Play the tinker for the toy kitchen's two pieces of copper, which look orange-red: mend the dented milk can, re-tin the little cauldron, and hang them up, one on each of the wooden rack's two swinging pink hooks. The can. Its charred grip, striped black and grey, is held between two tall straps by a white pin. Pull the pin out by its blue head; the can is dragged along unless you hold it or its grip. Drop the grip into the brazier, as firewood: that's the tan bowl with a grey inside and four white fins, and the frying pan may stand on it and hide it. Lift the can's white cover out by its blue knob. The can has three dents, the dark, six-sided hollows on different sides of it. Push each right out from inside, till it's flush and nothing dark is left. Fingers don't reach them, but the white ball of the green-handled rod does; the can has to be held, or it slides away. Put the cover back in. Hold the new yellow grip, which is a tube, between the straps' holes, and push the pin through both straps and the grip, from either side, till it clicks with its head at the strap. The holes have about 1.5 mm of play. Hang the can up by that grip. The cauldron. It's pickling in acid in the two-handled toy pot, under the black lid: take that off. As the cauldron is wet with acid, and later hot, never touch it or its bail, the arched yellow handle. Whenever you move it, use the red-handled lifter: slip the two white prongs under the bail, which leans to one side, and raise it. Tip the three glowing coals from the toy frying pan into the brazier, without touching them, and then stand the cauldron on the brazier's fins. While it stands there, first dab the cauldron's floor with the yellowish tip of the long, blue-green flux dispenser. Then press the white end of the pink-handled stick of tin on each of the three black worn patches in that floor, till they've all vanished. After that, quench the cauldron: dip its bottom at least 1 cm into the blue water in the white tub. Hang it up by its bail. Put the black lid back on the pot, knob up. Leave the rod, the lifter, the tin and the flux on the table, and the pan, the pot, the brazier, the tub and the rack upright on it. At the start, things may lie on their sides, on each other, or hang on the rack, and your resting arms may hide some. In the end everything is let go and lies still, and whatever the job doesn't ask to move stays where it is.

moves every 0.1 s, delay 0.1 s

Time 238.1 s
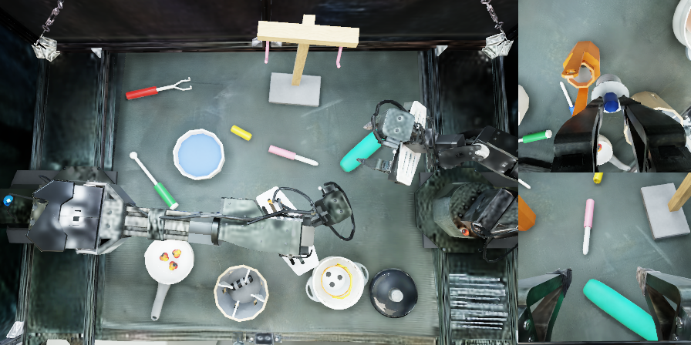C585 R552678275440579513480501402064 L505678237498600501548502412014

L492499520
L495499514
L496501510
L497503508
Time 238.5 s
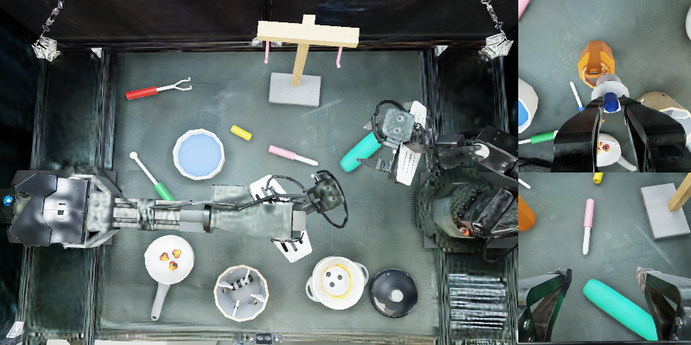C585 R552678275440579513480501402064 L503679242498600501548501412014

L497504508
L496504509
L496504509
L497504509
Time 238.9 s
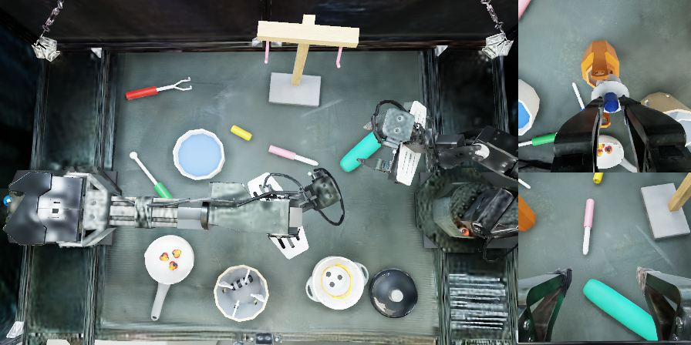C585 R552678275440579513480501402064 L502681243498600500548501412014

L498502508
L498499506
L499497505
L500497504
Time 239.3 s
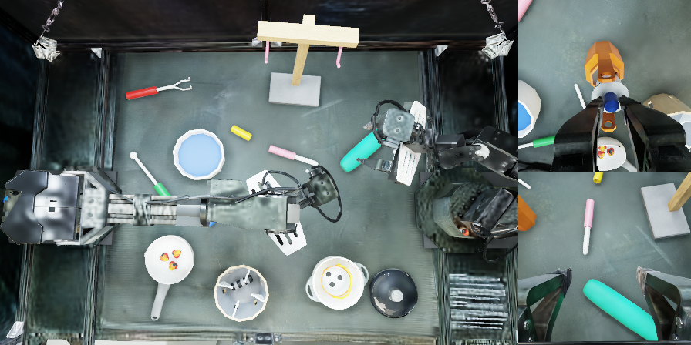C585 R552678275440579513480501402064 L501682244498600500548501412014

L499498504
L500498504
L499498504
L500499502
hold
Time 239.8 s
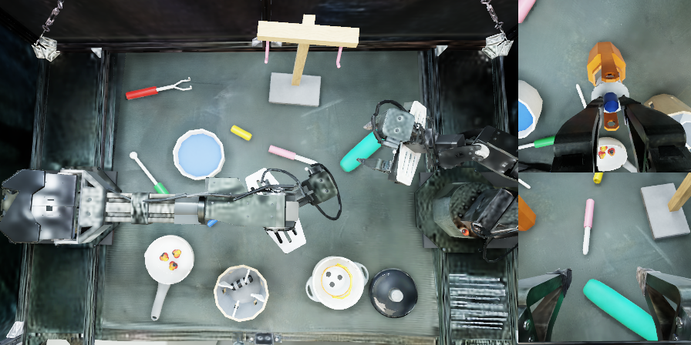C585 R552678275440579513480501402064 L501682245499600500548501413014

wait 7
L501501501
L501503501
L501504501
L501506502
L500507502
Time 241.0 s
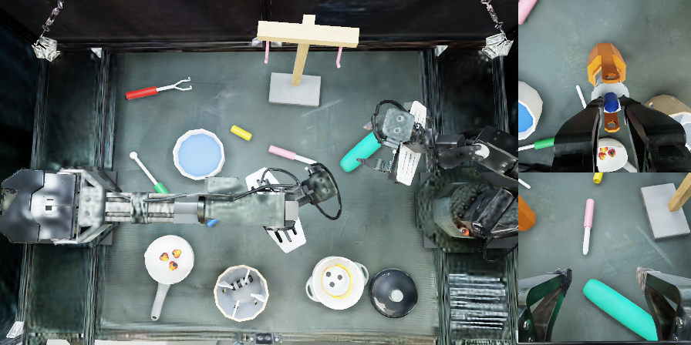C585 R552678275440579513480501402064 L501682245499600500548501412014

L500507502
L500508501
L500508501
L500509501
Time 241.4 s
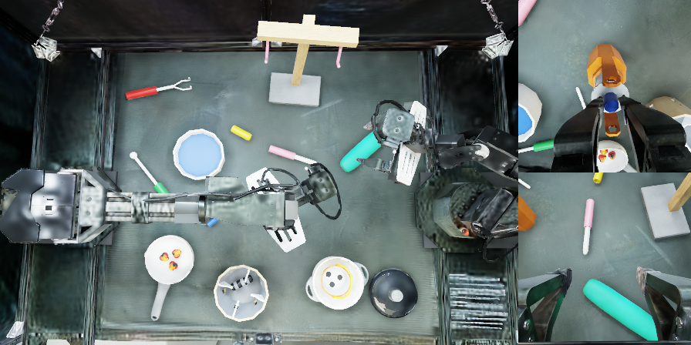C585 R552678275440579513480501402064 L501683246500600500548501412014

L500510501
L500510502
L500512501
L500513501
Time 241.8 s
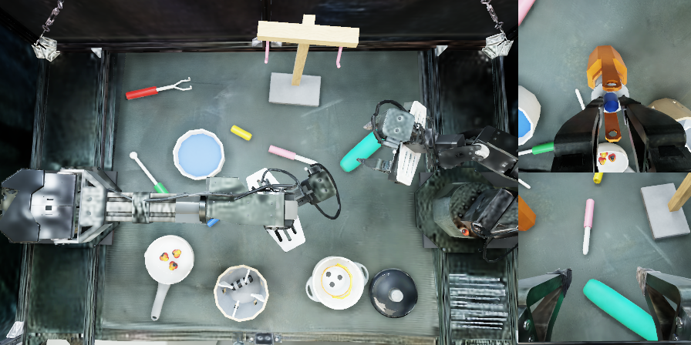C585 R552678275440579513480501402064 L501685246500600500548500412014

L500514501
L500513501
L500514501
L500515501
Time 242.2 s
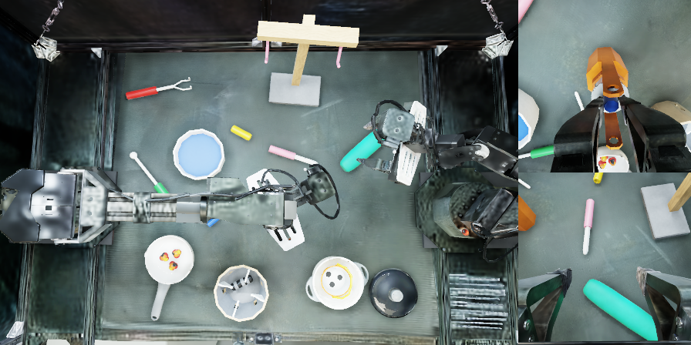C585 R552678275440579513480501402064 L502687246501600500548500412015

L500515501
L500513501
L500511501
L499510500
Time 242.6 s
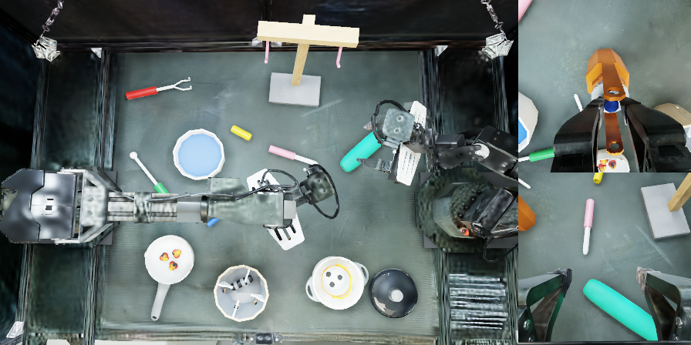C585 R552678275440579513480501402064 L502689246501600500548500412015

L499510500500500503490
L499509501501500503490
L499509501
L500505500
L501502499
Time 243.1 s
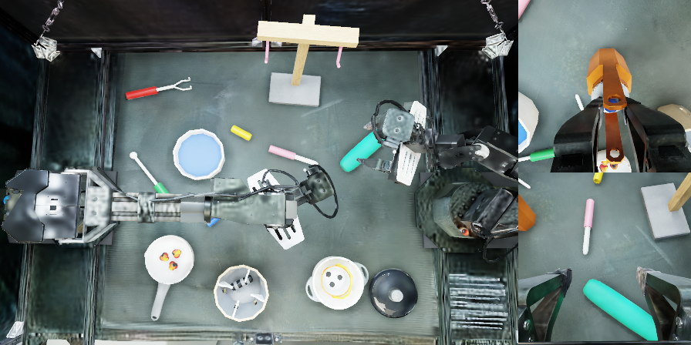C585 R552678275440579513480501402064 L501691246499600501548501412015

hold
hold
hold
hold
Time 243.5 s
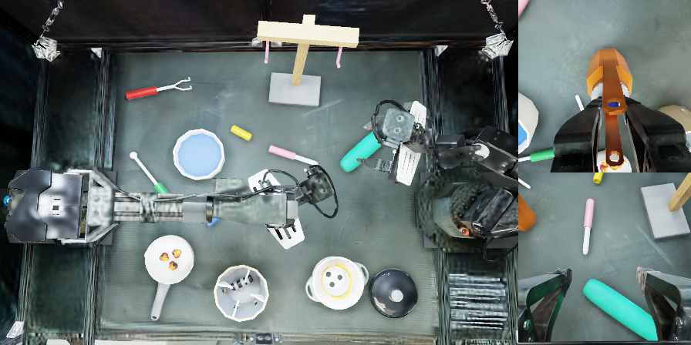C585 R552678275440579513480501402064 L501691246498600501548502412015

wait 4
R501501500499500499478 L500499500500500500525
R500500500500500500478 L500500499499500500525
R500499500500500500487 L499501500500500500519
hold
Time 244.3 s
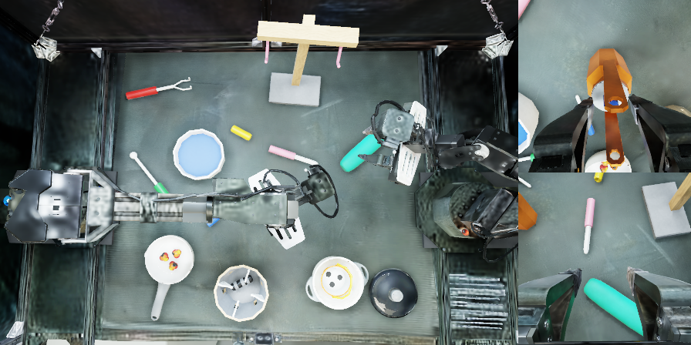C585 R552678274441580512480501402043 L502691246498600501548502412036

hold
hold
hold
hold
hold
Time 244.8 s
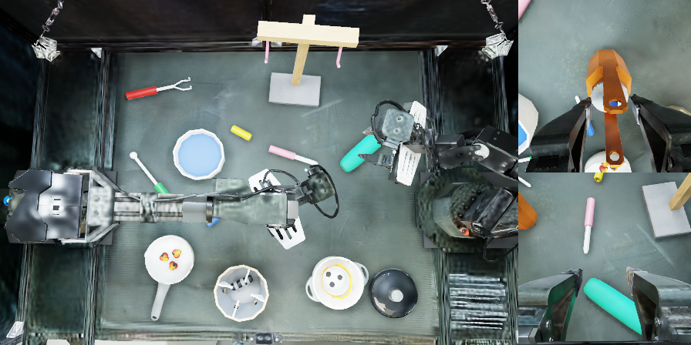C585 R552678274441580512481501402042 L502691246499600501548502412038

R487492502501499504500 L499483501
R474483502502497508500 L500467500
R459473503504494513500 L499449500502498499500
R449465502505493517500 L497439498503496499500
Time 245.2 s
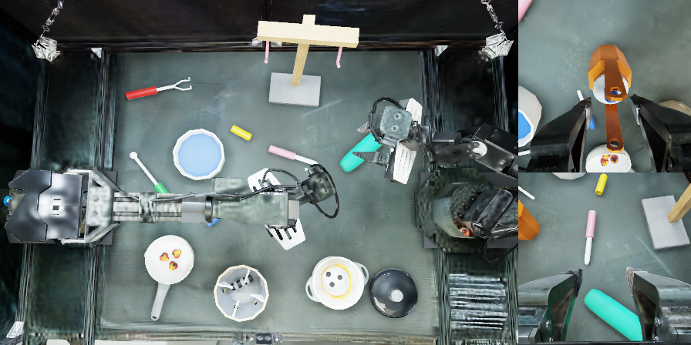C585 R547675275436576513482501402042 L501686246496600502548503413038

R452465503504495516500 L494449497506493498500
R459470503504497514500 L492463495508492497500
R463473502504497512500 L490474494509491497500
R473479501502499509500 L493480495507494497500
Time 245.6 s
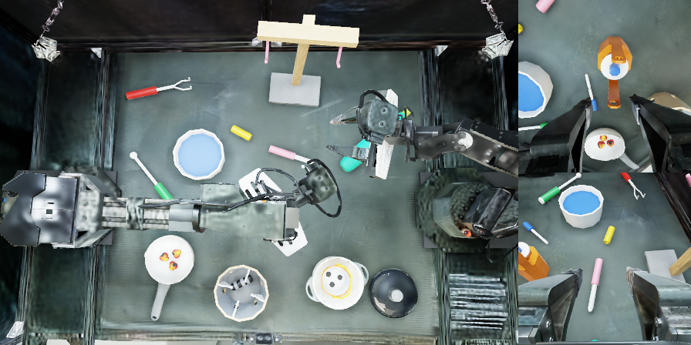C585 R531664277423562512488505401042 L499673246496600509556510418038

R474480502502499508500 L493482497507494497500
R471476503503499510500 L491483498509492497500
R467474503504499511500 L490483498510491497500
R475480501502500509500 L491486498507493497500
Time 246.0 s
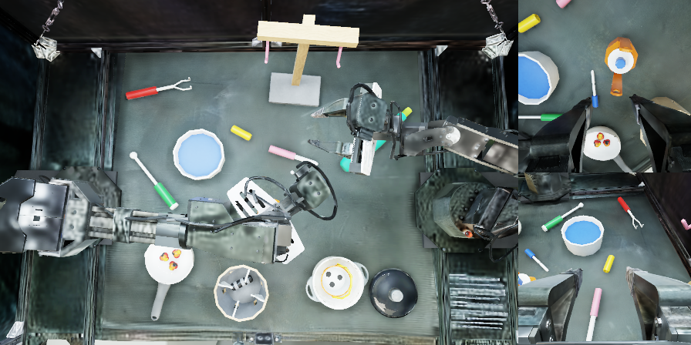C585 R521657278416553513489507401042 L496668245497598519564516425038

R475479503502501508500 L491489498507494496500
R471477503503502509500 L490490500508492496500
R466473503504502510500 L490488499510491495500
R474479502503501508500 L492490499507494496500
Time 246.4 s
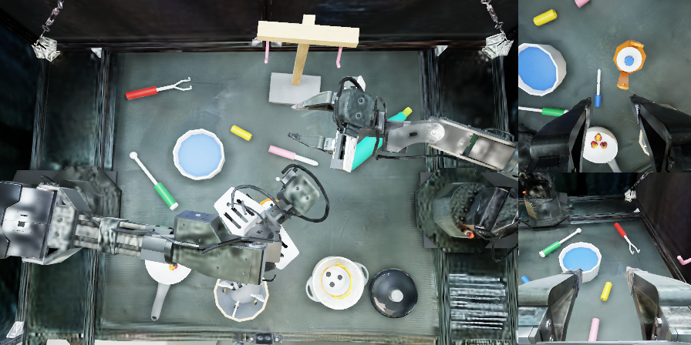C585 R511650280411544516487509401042 L493665245498596528572521434038

R474482504502503507500 L492492498508495495500
R470480507502505508500 L491492501509494494500
R465478507502506508500 L490493500510493493500
R475484504501504506500 L493493500507495494500
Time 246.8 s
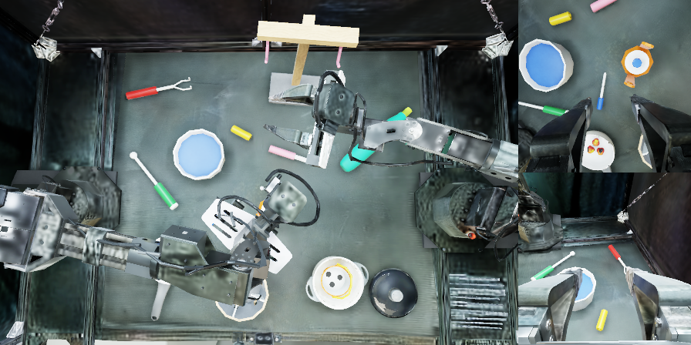C585 R500644282409535522481512402042 L490664245500593537578523442038

R475490509501507504500 L492495500508496492500
R471495515501511502500 L490497502511494490500
R473496513501510502500 L491497501510495491500
R478505512499510498500 L491499500510497490500
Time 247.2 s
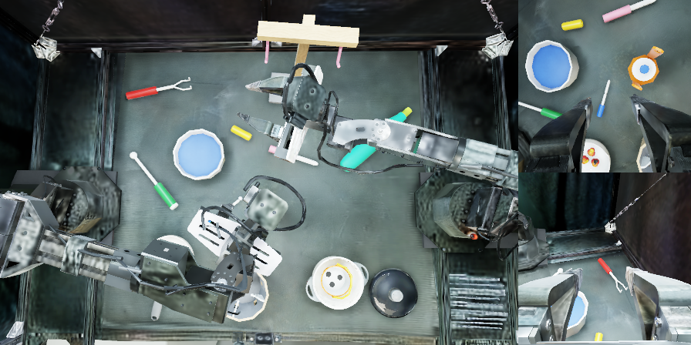C585 R489643287410531531471512405042 L488663245506588547584521451038

R488506509498507497500 L493500502507499493500
R487515511495509495500 L493501502508499491500
R488513511495509496500 L493502502508499491500
R490521511495509494500 L492506500509501489500
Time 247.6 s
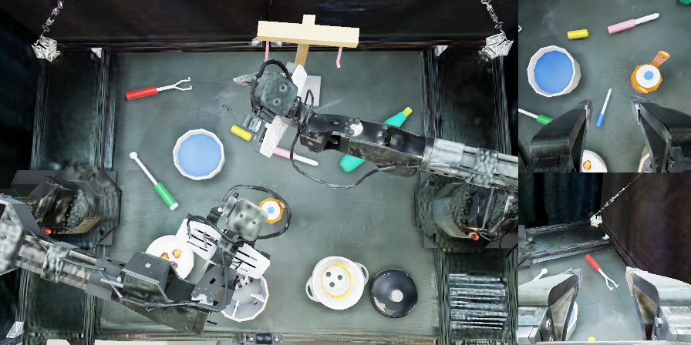C585 R483648292417537541462513409042 L485664246513582556588517455038

R493526511494509491500 L492509499509503487500
R495526511495508491500 L492510499509503488500
R498528508493507490500 L492516497508506488500
R500529507493506490500 L491522496508508489500
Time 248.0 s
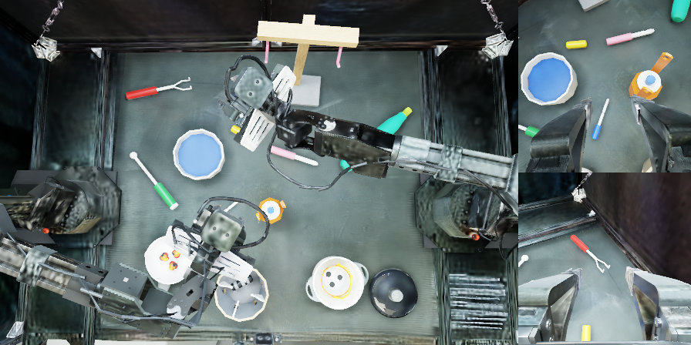C585 R481659298427550547453513413042 L483668246525573563589508455038

R501527506493505491500 L492523494507509490500
R502527504493504490500 L490528493506510492500
R503524502493503491500 L487532492505512494500
R504526501492503490500 L487536491505513495500
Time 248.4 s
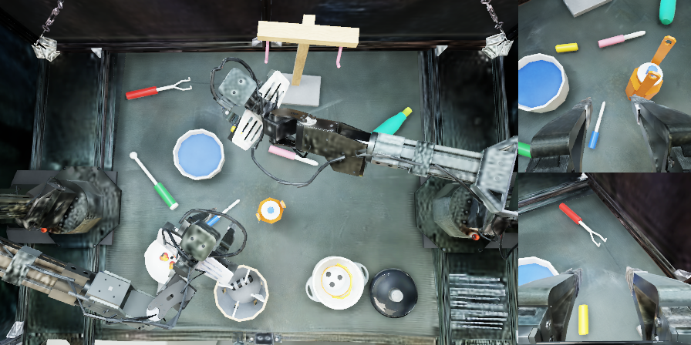C585 R481672299439565546450513414042 L479677244540565564585500447038

R503514502495502494500 L491524493504510497500
R503514501495501495500 L489526494503510499500
R503516499494500494500 L485530495502510500500
R504521498492500492500 L482535493502512501500
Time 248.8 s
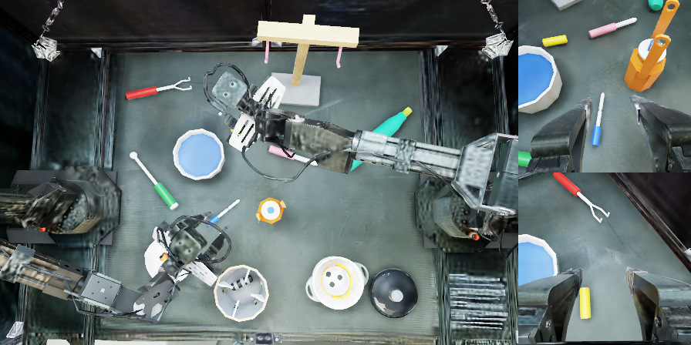C585 R482682297448575541450512414042 L476687242551562560578497437038

R502512499494501495500 L487526494502510501500
R503513497493500495500 L484526496502509502500
R502515494492499494500 L482526498501509503500
R503517494492498493500 L481527497501509503500
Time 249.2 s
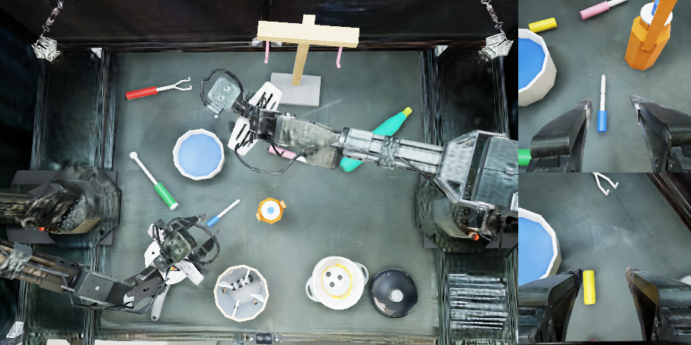C585 R483691295456584532452509413042 L470697240557562554570498429038

R502510496494499496500 L485521498501507502500
R501505497494499498500 L492512499501504502500
R500502497495499498500 L496506501502502502500
R500502497495499499500 L498503502
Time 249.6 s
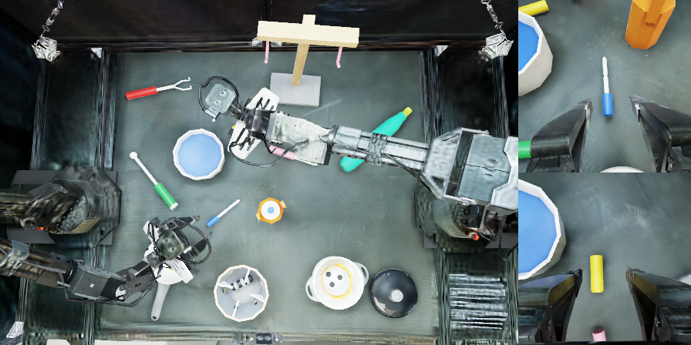C585 R485698291463590524455505411042 L466703239559564549565498424038

R500500497496499499500 L498503502
R500498499497499500500 L498503502
R500497500498499500500 L498503502
R499496500498499500500 L499502502
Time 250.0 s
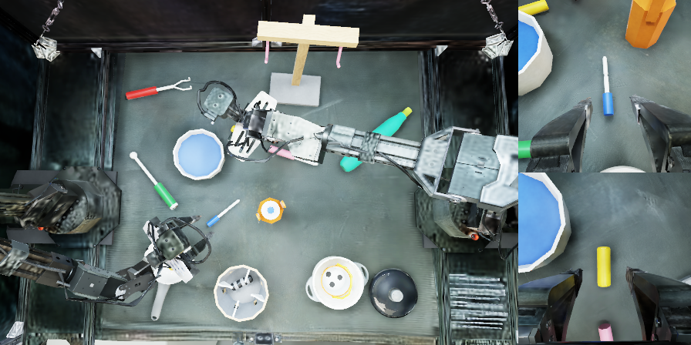C585 R485702289466592517457501410042 L466703239559564549565498424038

R500496500498499500500 L499502501
R499495501
R499493503
R499491505
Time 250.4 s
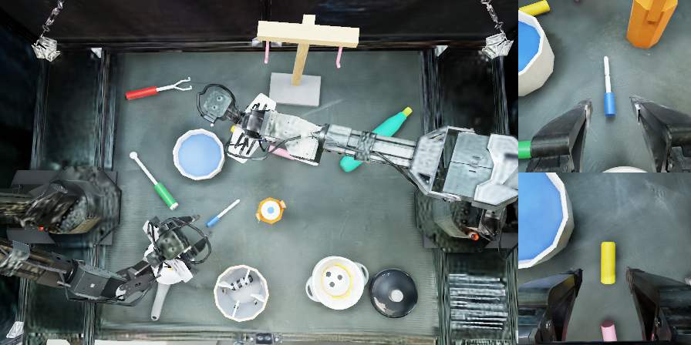C585 R486704287468594514458499409042 L466703239559564550565499424038

R499490504
R499489505
R499490504
R499490504
R499490504
R499490503
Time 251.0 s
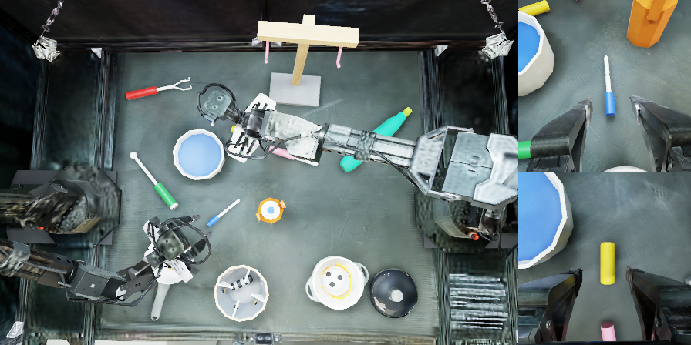C585 R486704288468594514458499409042 L466703239559564550565500424038

R499490502
R499494500
R499497500
hold
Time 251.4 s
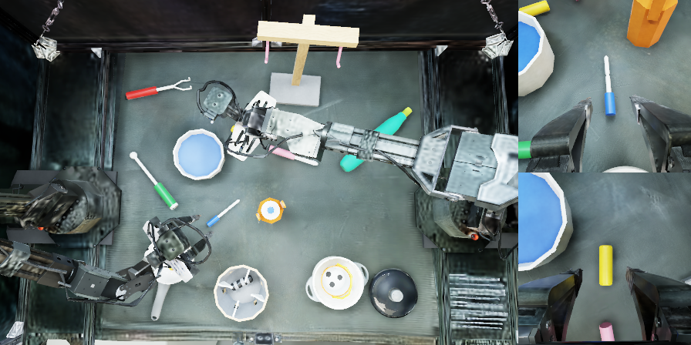C585 R485702288466593515457499410042 L466703239559564550565500424038

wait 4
R499511501 L502510501
R498520501499501500500 L503519502
R500524502 L502520504
R503530501 L502518505
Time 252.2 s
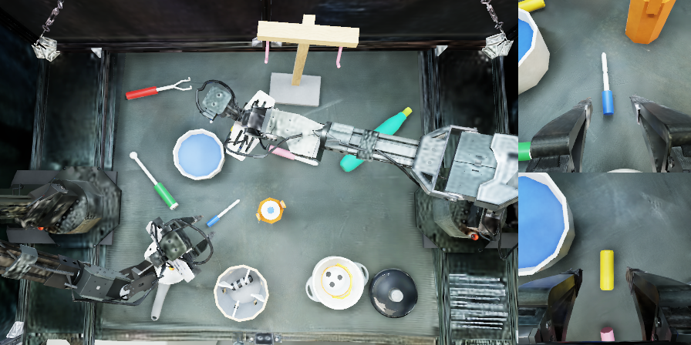C585 R484702289464592516458499409042 L467707239560563549564500423038

R503530500 L502515505
R504529500499501497500 L501514505
R504526500499501497500 L501512506
R504524499499501497500 L501510505
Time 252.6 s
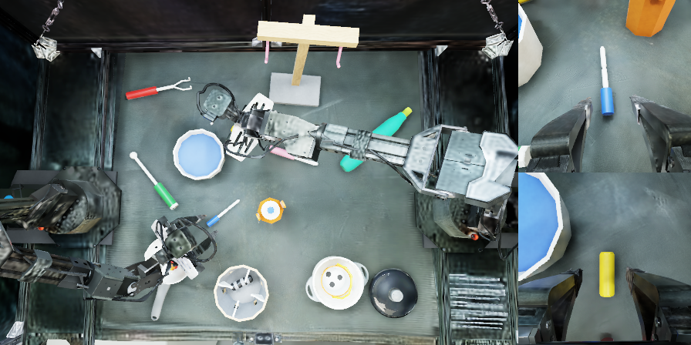C585 R483707289464592516457499410042 L467712239560563549563500423038

R504523499 L501509506
R504523499 L500510505
R505523500 L500509505
R505521498 L500507504
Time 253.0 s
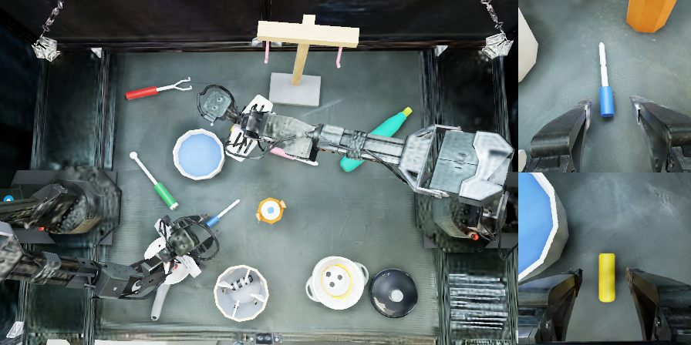C585 R483710290464592516457499410042 L468715240560563549563500423038

R505517498 L499504506
R505515498 L498502505
R506515499 L498501505
R505514498 L498501505
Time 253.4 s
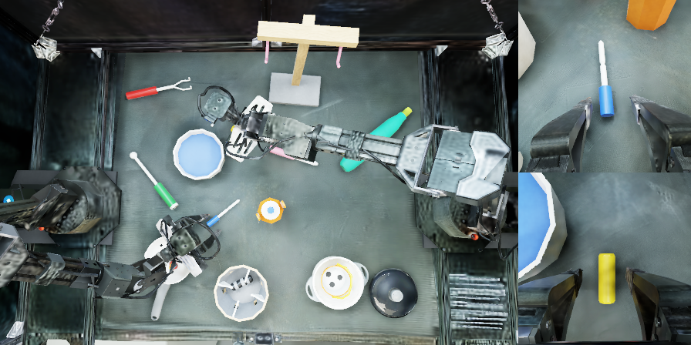C585 R483711290464592516457499410042 L468716240560563549563500422038

R505514498 L499500504
R504510499 L498501504
R503507500 L499500502
R501503500
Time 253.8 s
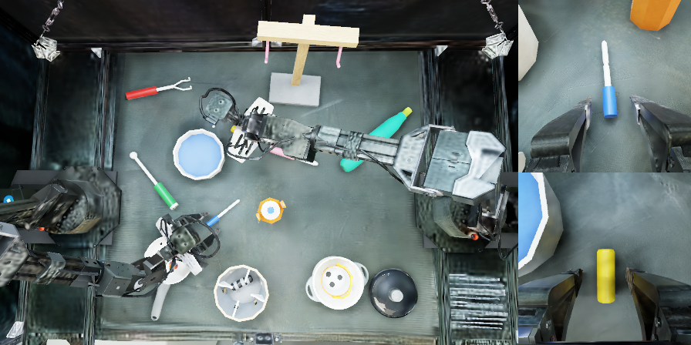C585 R484714289466593515457499410042 L468716241559563549564500423038

R501502500
hold
hold
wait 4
R500500500500500500460 L501499500500500499462
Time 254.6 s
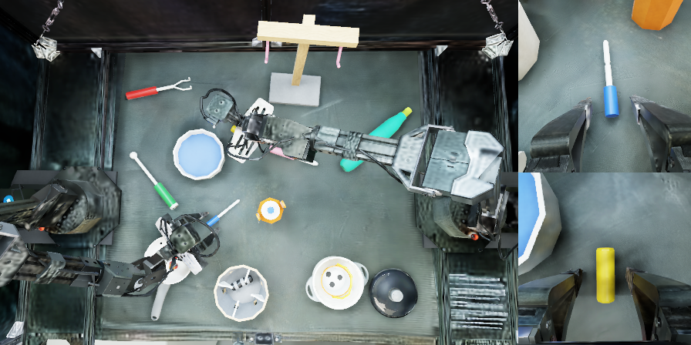C585 R484715289467593515457499410042 L468716241559564550564500423038

R500501500500500500460 L500500500500500500462
R499499500500500500473 L500500500500500500477
R500500500500499500483 L500500500500500500488
R500500500500500500483 L500500500500500500488
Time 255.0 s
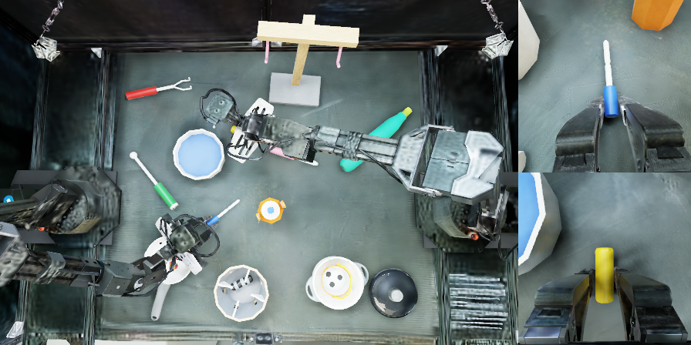C585 R484715289467593515457499410017 L468716241559564550565499424013

R500500500500500500483 L501499500500500500488
hold
hold
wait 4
R502486499 L497484497
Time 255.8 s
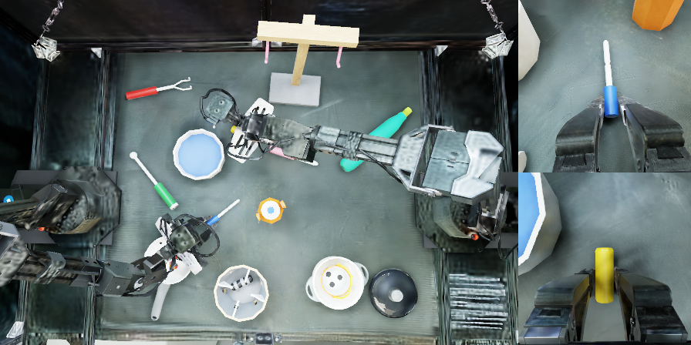C585 R484715289467593515457499410017 L468716241559564550565500424013

R503472499 L495469495
R504454489500495500490 L498451492500502498490
R502440481500490502490 L503440487500504497490
R500448475500488503490 L507443488499504497490
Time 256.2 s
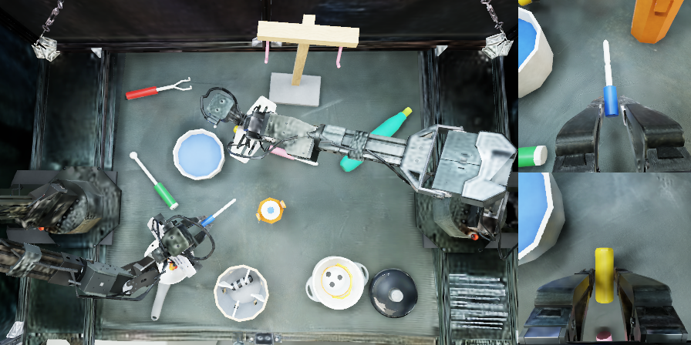C585 R487708288469594513460500409017 L467705241559563550563502423013

R500461472500487503490 L509450490499505497490
R500472468500486502490 L509455491499505497490
R500480474500490501490 L508468492499503498490
R501481474499490502490 L506468494499504498490
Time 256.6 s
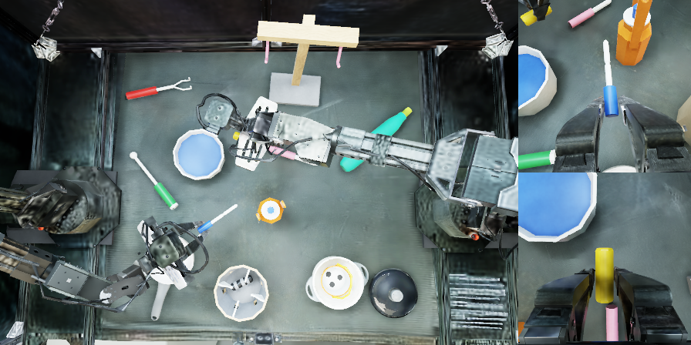C585 R489697281466594508473499404017 L469688238563562546559501419013

R502481473499488502490 L506462495500505498490
R502478470500486502490 L506456496500505497490
R501482476500490502490 L505467497499504498490
R502481473500489502490 L503467499499504498490
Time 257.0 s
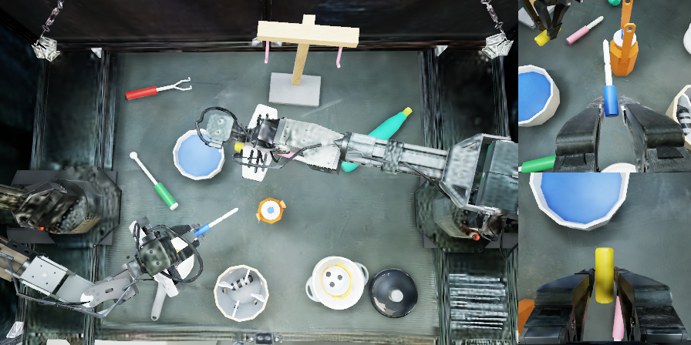C585 R491693274465594503486498401017 L469676238567561543553501415013

R505480471499487502490 L502462500500505498490
R505480469499486502490 L501460499500505497490
R506477464499483503490 L502474498499503497490
R508476460499481504490 L503487497
